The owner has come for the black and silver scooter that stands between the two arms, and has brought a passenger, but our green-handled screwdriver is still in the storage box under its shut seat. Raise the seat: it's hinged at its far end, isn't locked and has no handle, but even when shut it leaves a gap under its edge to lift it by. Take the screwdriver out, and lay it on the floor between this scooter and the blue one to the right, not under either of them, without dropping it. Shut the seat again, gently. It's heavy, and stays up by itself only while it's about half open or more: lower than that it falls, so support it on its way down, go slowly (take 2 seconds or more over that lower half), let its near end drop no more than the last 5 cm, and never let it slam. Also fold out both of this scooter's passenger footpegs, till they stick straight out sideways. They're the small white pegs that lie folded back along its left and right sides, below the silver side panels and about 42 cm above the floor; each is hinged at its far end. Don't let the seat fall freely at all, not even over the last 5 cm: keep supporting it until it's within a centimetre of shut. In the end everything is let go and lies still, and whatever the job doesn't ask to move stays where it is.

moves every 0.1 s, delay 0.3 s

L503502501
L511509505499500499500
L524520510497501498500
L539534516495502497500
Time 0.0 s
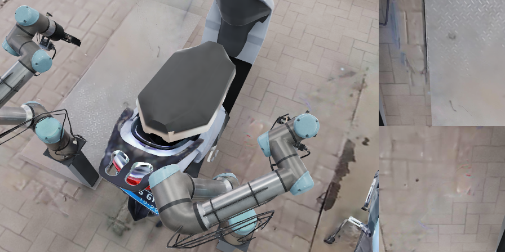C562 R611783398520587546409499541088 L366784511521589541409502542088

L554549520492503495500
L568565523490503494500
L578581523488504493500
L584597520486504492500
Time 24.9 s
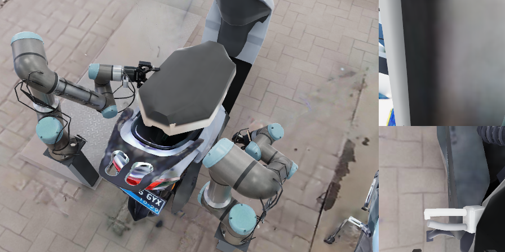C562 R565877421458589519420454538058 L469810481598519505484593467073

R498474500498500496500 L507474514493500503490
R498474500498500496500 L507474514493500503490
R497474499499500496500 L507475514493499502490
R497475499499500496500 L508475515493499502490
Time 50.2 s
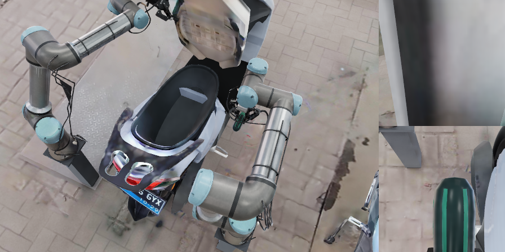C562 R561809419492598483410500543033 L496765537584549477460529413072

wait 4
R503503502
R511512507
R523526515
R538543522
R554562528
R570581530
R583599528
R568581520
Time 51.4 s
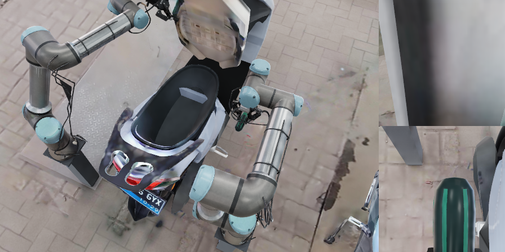C562 R567816423492598483410500543033 L496765537584549477460529413072

R574592513501499500490
R580603504
R564584501
R572598492
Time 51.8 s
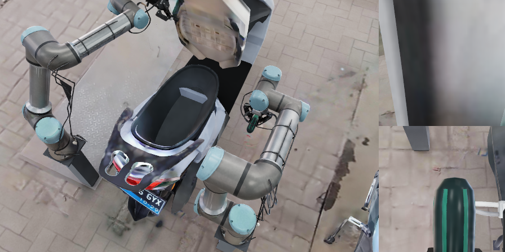C562 R582834429492598483410500543033 L496765537584549477460529413072

R575608481
R560588482
R563599470
R561606459
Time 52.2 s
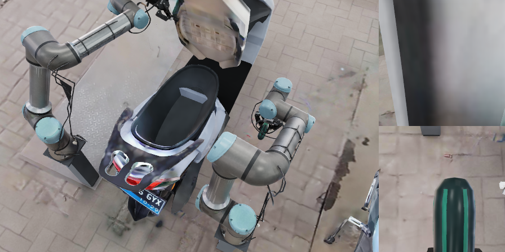C562 R602859430492598483409500542033 L496765537584549477460529413072

R548585464
R547592454
R542594445
R539598436
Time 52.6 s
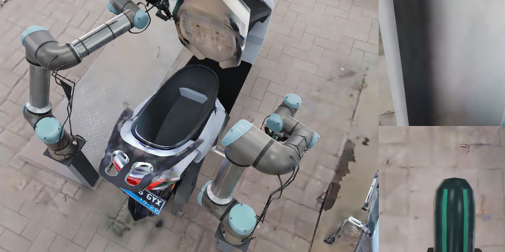C562 R617884424492598484409500542033 L496765537584549477460529413072

R533598430
R525590429499500500490
R516579432
R509565440
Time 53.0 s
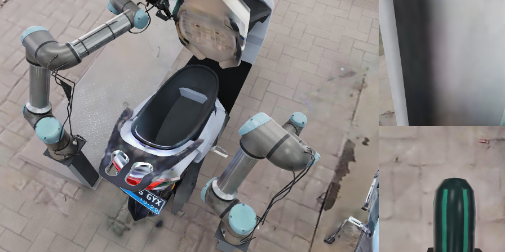C562 R627903413492598484409500542033 L496765537584549477460529413072

R504551450
R501536464
R500522477
R499513487
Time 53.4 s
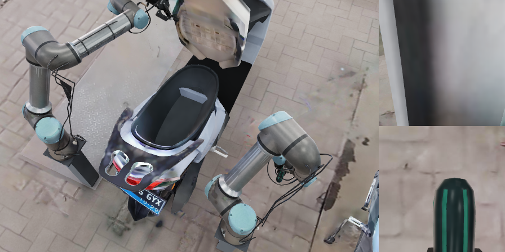C562 R633923398492598483409500542033 L496765537584549477460529413072

R500507493
R500503496
R500502498
hold
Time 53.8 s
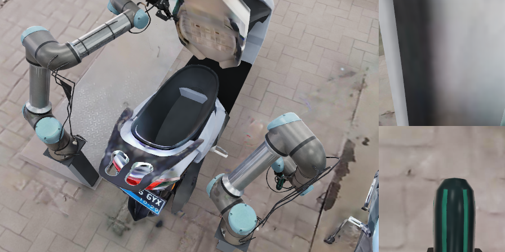C562 R633929391492598483409500542033 L496765537584549477460529413072

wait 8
L498503495501500499490
L495504490503500498490
L493505485505500497490
L491506481506500497490
R500506500 L490507480507500497490
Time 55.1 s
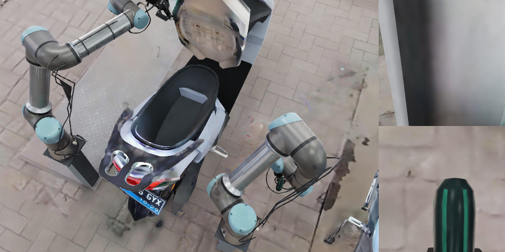C562 R633930390492598483409500542033 L496765537585548477460530413072

R500512500 L489507479507500496490
R500517500 L489508479507500496490
R500521500 L489508478507500496490
R500523500 L489508479507500496490
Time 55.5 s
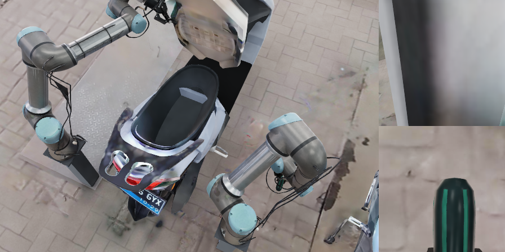C562 R633930390492598483409500542033 L494766533586547480461535415072

R500524500 L489509479507500497490
R500525500 L489509479507500497490
R500525500 L489509479507500497490
R500525500 L489510479507500496490
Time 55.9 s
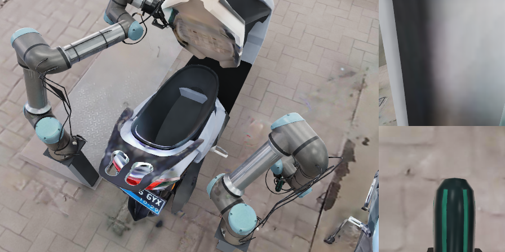C562 R633935390492598483409500542033 L491767528587546482462541417072

R500525500 L489510479507500496490
R499525500 L489510479508500496490
R499525500 L489511479508500496490
R499525500 L490511479508500496490
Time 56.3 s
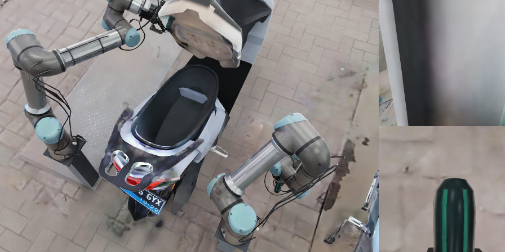C562 R633941390492598483409500542033 L489769523588544485463547420072

R500525500 L490511480508500496490
R500525500 L490511480508500496490
R500525500 L490512480507501497490
R500525500 L490512480507501497490
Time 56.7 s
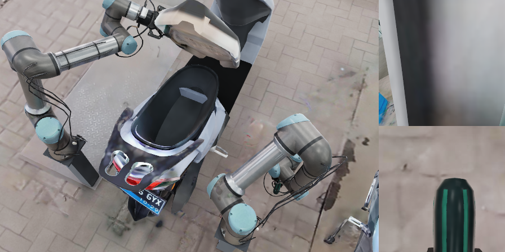C562 R633947390492598483409500542033 L487771518590542488465553423072

R499525500 L490513480507501497490
R499525500 L490513480507500496490
R499525500 L490513480507500496490
R499525500 L490514480508500496490
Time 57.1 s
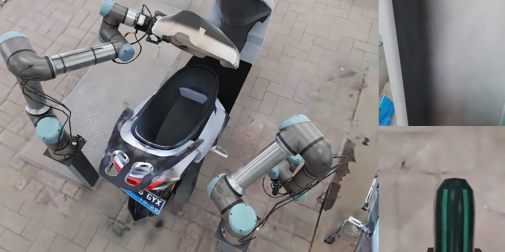C562 R633953390492598483409500542033 L485774513591541491466559427072

R500525500 L490514481508500496490
R500525500 L490514481508500496490
R500525500 L490514481508500496490
R499525500 L491515482507500496490
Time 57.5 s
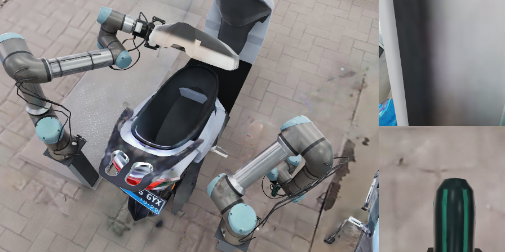C562 R633959390492598483409500542033 L482777509592538493468564430072

R499525500 L491515482507501496490
R499525500 L491515482507501496490
R499525500 L491515482507501496490
R499525500 L491516483508500496490
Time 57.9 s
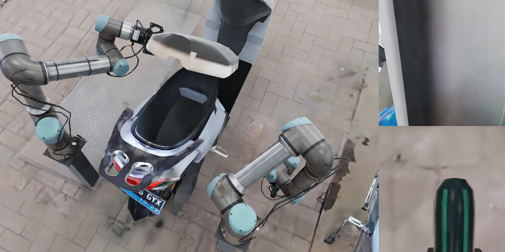C562 R633965390492598483409500542033 L480781504593536496470570435072

R499525500 L491516483508500496490
R500525500 L491517483508500496490
R500525500 L491516483508500496490
R500525500 L491517484508500496490
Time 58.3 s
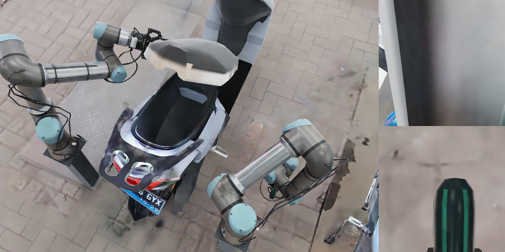C562 R633970390492598483409500542033 L478784500594533497472574439072

R499525500 L492517484508500496490
R499525500 L492517484508500496490
R499525500 L492517485507500496490
R499525500 L492518485507500496490
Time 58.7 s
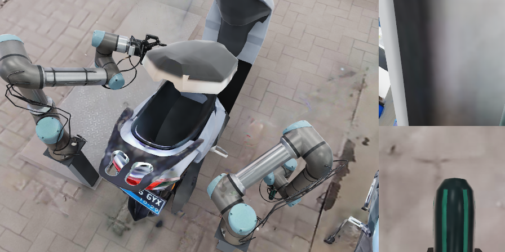C562 R633977390492598483409500542033 L476789496595530499474579445072

R499525500 L492518485507500496490
R499525500 L492518485507500496490
R499525500 L492518485508501496490
R499525500 L493519486508501496490
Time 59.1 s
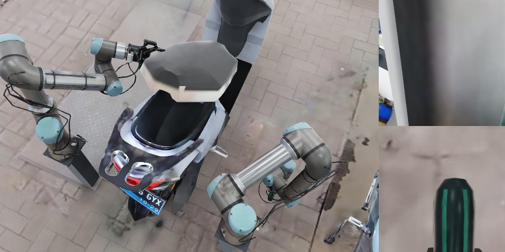C562 R633982390492598483409500542033 L475792492596528501476583449072

R499525500 L493519486508501496490
R499525500 L493519487508500496490
R500525500 L493519487508500496490
R500525500 L493519487508500496490
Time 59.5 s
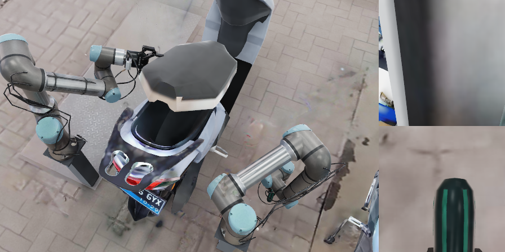C562 R633988390492598483409500542033 L473797489597525503479586454072

R500525500 L493520488508500496490
R499525500 L494520488507500496490
R499524500 L494519488507500496490
R499519499 L495515491506500497490
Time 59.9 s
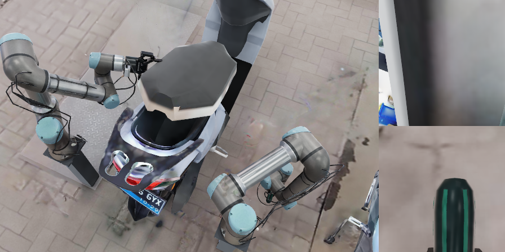C562 R633994390492598483409500542033 L472802486597522504481590460072

R499517499 L496514492505500497490
R499516500 L496513492505500497490
R499516500 L496513493505501497490
R500515500 L496512493505501497490
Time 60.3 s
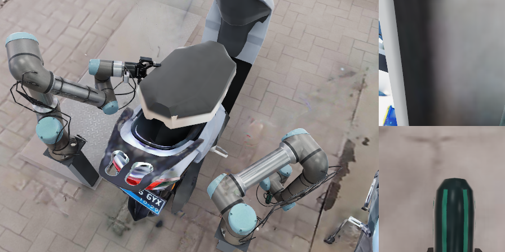C562 R633999390492598483409500542033 L470806483598519505484592465072

R500515500 L497511493504501498490
R499513500 L497510494504500498490
R499512500 L497509494504500498490
R499510500 L498507495503500498490
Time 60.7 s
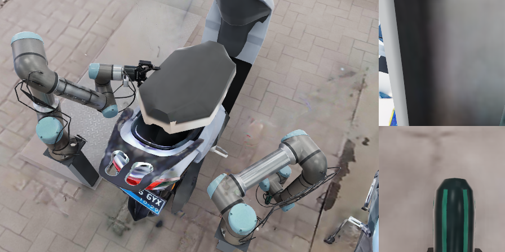C562 R633999390492598483409500542033 L470809482598517506485594469072

R499509500 L498506496503500498490
R499508500 L498505496
R499508500 L499505497
R499507500 L499504497
